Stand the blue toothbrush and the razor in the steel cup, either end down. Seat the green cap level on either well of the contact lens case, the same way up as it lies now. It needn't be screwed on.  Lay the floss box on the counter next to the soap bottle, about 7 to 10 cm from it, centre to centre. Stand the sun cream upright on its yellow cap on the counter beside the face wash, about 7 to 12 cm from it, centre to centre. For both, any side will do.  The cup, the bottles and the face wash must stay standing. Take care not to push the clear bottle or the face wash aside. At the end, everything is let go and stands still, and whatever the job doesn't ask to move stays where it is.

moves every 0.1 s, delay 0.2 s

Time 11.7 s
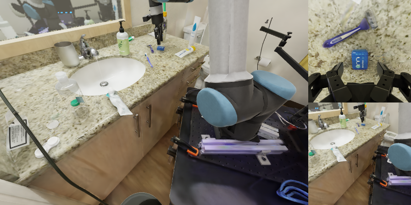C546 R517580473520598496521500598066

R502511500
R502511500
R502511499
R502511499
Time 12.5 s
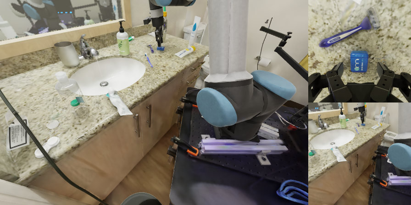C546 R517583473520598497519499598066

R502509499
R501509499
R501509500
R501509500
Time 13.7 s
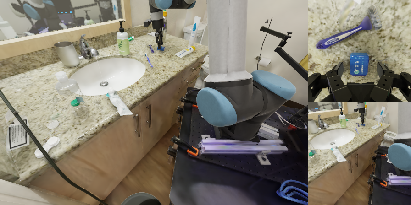C546 R517586473520598497519499598066

R501505499
R501505499
R501503500
R501502500
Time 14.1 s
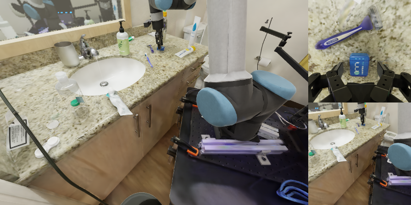C546 R518587473520598497519500598066

hold
hold
hold
hold
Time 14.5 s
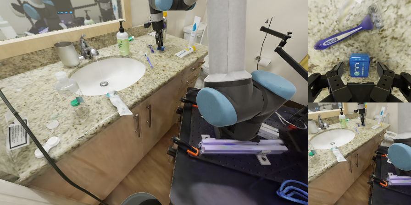C546 R518588473520598496519500598066

R499499500500500500460
R499499500500500500460
R499499500500500500460
hold
R499499500500500500460
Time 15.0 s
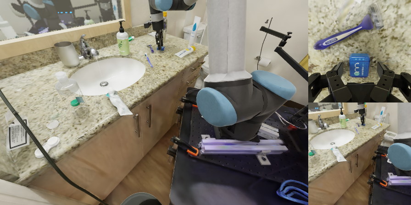C546 R518588473520598496519500598047

R500499500500500500460
R500499500500499500463
R500499500500499500463
R499499501500499500463
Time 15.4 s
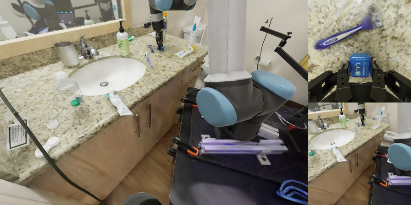C546 R518588472520598496519500598037

R499499500
R499499500
R500500500
hold
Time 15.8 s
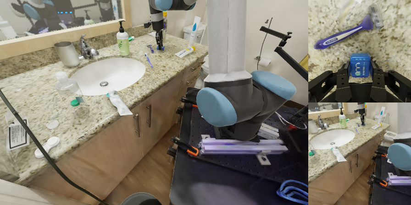C546 R518587473520598496518500598037

R500494500
R500487500
R499478500500504500490
R497470500500508500490
R493471499500516500490
R490475499501523500490
R487480498501528500490
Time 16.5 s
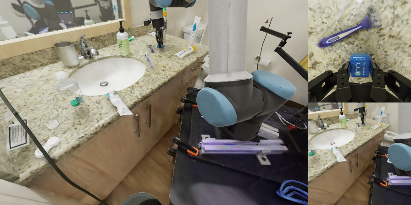C546 R517582473520598495522500598037

R486484498501532500490
R485486497500533501490
R484489497500534501490
R484490497500535501490
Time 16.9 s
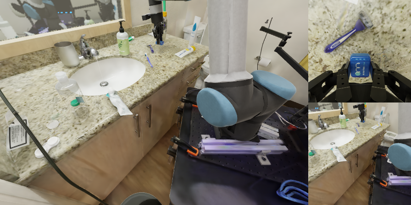C546 R514577472518598491547499588037

R484490497500535500490
R484491497499535500490
R484491497499535500490
R486492498499530500490
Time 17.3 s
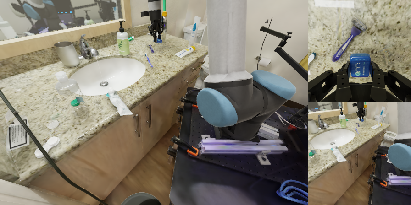C546 R511574472515598487568500573037

R488494498499526500490
R492496499500518500490
R495499499500511500490
R497500499500506500490
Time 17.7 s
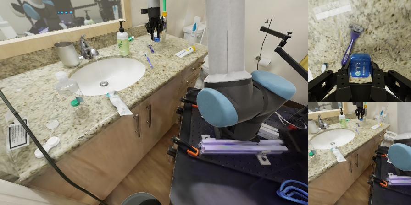C546 R507572471511598483584500554037

R498501499
hold
hold
hold
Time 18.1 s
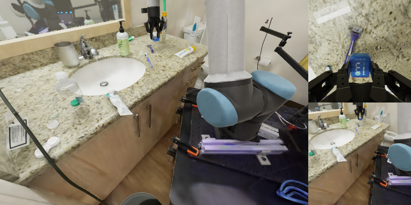C546 R507572471511598483586500551037

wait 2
R496502500500501500490
R483504500500505500490
R464507500500511500490
R444511498500517500490
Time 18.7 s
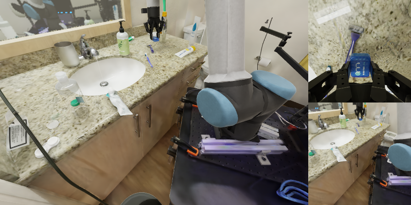C546 R506572471510598482587500550037

R427514495500522500490
R416517491500526500490
R414517488500526500490
R421516486499524500490
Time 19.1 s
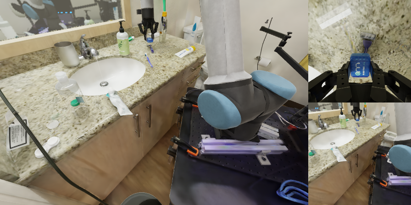C546 R492575470508598481593500536037

R437513487499519500490
R458509491499513500490
R475506494500507500490
R488503497500504500490
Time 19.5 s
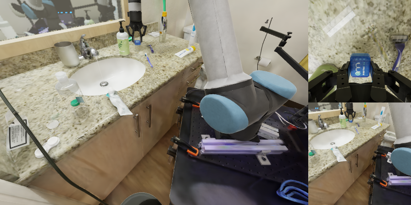C546 R474579467504598479598500518037

R494502499
R498501500
hold
hold
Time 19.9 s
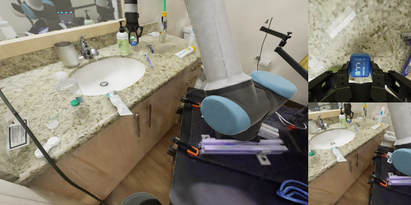C546 R471580466503598479599500515037

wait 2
R500507500
R500522500
R500529500
R501527499
R501520499
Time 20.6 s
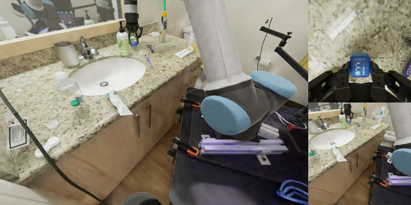C546 R471583466503598480599500514037

R501512498
R501507498
R501504498
R501503499
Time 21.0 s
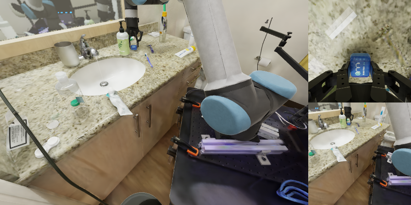C546 R471586466503598480599500514037

R501502499
hold
hold
hold
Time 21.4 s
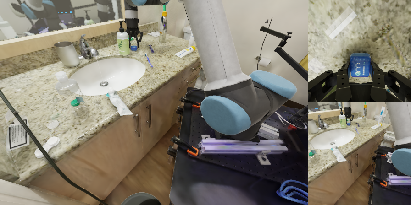C546 R471587466503598479599500515037

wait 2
R500500500500500500517
R500500500500500500517
R500500500500500500517
R500500500500500500517
